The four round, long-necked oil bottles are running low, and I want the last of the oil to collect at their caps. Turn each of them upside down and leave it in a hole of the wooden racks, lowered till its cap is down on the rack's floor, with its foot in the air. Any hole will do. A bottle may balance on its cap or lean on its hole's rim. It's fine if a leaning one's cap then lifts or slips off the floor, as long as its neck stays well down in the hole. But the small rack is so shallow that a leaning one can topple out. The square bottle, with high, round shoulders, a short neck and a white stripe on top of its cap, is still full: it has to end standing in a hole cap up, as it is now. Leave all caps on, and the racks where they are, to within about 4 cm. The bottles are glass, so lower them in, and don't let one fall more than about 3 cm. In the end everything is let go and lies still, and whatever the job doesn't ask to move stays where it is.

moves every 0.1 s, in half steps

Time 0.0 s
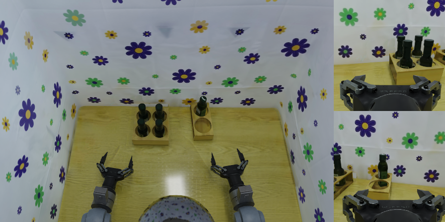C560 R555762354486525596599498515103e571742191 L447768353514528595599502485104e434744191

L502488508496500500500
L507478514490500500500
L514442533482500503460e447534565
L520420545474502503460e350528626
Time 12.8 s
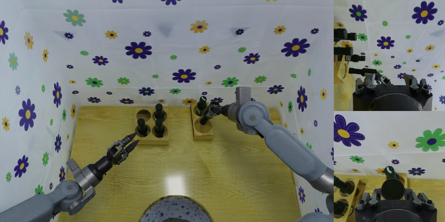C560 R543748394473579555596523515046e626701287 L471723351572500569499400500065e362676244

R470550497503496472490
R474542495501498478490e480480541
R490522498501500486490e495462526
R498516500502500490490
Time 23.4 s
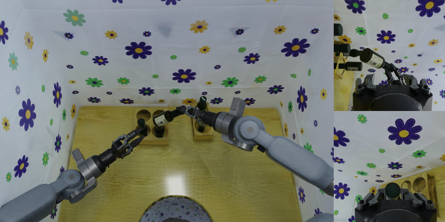C560 R509724378430547554559580508032e632688282 L476723355579500562499400501065e362682249

R517500479497502522490e520516451 L511500517500508500500
R515500483497504522490e514514457 L511500513500506500500
R511494479499502530490 L513498513500506500500
R517504483497502522490 L513496511
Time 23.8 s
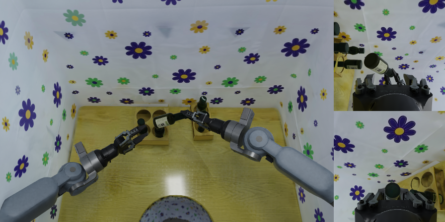C560 R512724374423534554544590505032e636689272 L478724358581500558500400501065e362685253

R513502487497502520490 L509498512
R511498489499502524490 L510500509
R516504491497504524490 L508498510
R512504495497502514490 L506498506
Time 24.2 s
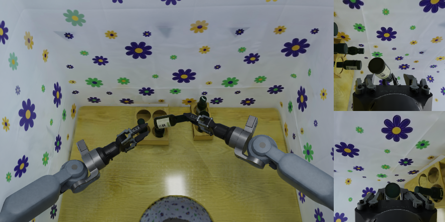C560 R514724372420523555529596503032e637690268 L480724360582500558500400501065e363686254

R510500496497502520490 L506498508
R508496492498504534490 L508498508
R512506491496504538490 L506496508
R510508494494504538490 L504498506
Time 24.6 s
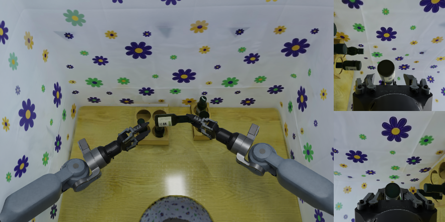C560 R515723371418504556506600501032e637692266 L481724361582500558500400501065e363687255

R504504498497502522490e496528494 L502498504
R500506498e498518494
R500492502
R498494500
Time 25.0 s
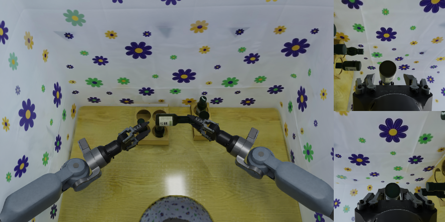C560 R516724371418500557500600500032e637695265 L481723361582500558500400501065e363688256

R498494500
R498494500
R498496500
hold
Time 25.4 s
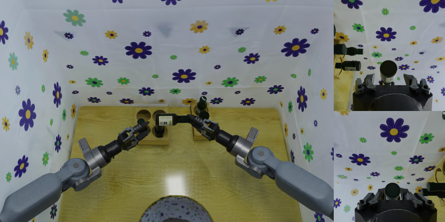C560 R515724371418500557500600500032e637695265 L481723361582500558499400501065e363688256

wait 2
L514500507
L527500517
L543498528
L554498537
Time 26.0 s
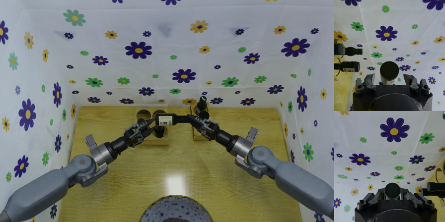C560 R515724371418499557500600501032e637695265 L488724365582500558500400501065e365692262

L539498524
L527498519
L527502525
L523498515502500500460e511530515
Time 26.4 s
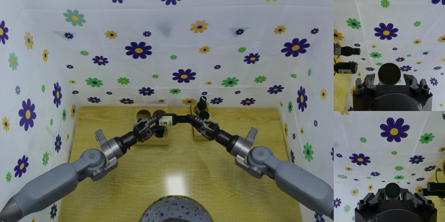C560 R515724371418499557500600501032e637695265 L495723370582500558499400500061e367698268

L506500506502500500460e504520498
L498506500500500500460
L500500500500500500460
L500500500500500500460
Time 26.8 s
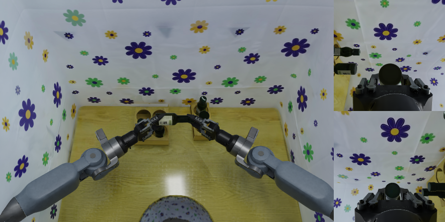C560 R515723371418499557500600501032e637695266 L495723370582500558500400500047e368700268

L500500500500500500460
R502502498498500500534e500510492
R502502498500500500534e500510492
R512500491500500500531
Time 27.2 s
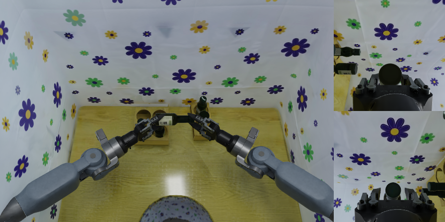C560 R516723370418499557499600501058e637695264 L495724370582500558500400500047e368700268

R523502485500500498513
R543502470 L494498504500500504490e500506492
R552504455 L486500509500500510490e498502490
R538506466 L488498507500500508490
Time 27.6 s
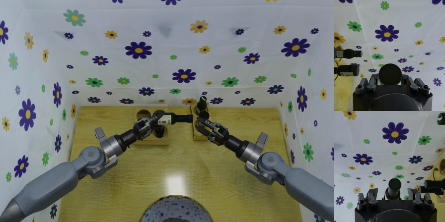C560 R524723365418499557500600501065e639689258 L494724371581503558504400500047e368700267

R523504477 L473500517503502518490
R517502479 L459502530503504530490
R511504487 L444496547506502536490
R502504494 L446496545506502538490
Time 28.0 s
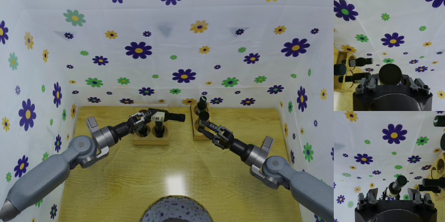C560 R527723362418499557500600501065e640685254 L486725377581520556525403499047e367696267

R498502496 L448498545506502538490
R500502498 L450498545506502538490
R500504498 L454502544504502538490e507502524
L458500544504504538490e512506531
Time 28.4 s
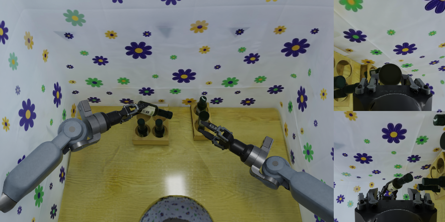C560 R527723361418500557500600501065e640685254 L477727384574539555549413496047e367694270

L462502544504504538490
L462504546506502538490
L466506544506502538490
L468512540504502538490
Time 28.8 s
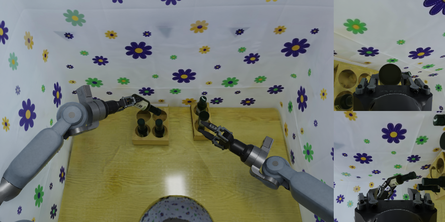C560 R527723361418500557500600501065e640686254 L468730393560559554573433492047e370694279

L470514540504504538490
L472516539504504538490
L474520539504502538490
L476524537504504540490e523470551
